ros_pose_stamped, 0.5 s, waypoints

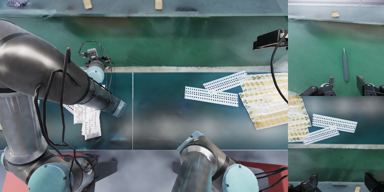R 371 -356 443, 50 -1 -87, 0 100 -1, 88. L 628 279 48, 77 20 -60, 25 -97 0, 47. Camera 76 0 769, 39 1 -92, 1 -100 -1
right_pose: {position: {x: 0.3710, y: -0.3559, z: 0.4426}, orientation: {x: -0.003, y: 0.966, z: -0.006, w: 0.257}}
right_gripper: {position: 0.0876}
left_pose: {position: {x: 0.6283, y: 0.2788, z: 0.0482}, orientation: {x: -0.888, y: -0.114, z: -0.443, w: 0.058}}
left_gripper: {position: 0.0473}

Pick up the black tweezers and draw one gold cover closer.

left_pose: {position: {x: 0.6704, y: 0.2824, z: 0.0148}, orientation: {x: -0.888, y: -0.115, z: -0.442, w: 0.057}}
left_gripper: {position: 0.0284}
